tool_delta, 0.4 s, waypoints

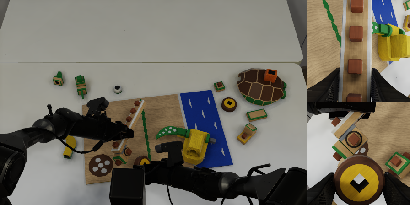R -26 962 459, -71 53 46, 70 55 45, 51. L -84 963 566, 69 68 25, 73 -64 -25, 31. Camera 1082, 0 82 58, 100 0 0

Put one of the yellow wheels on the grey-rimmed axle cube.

R503491513503503500460 L499502499498499499469
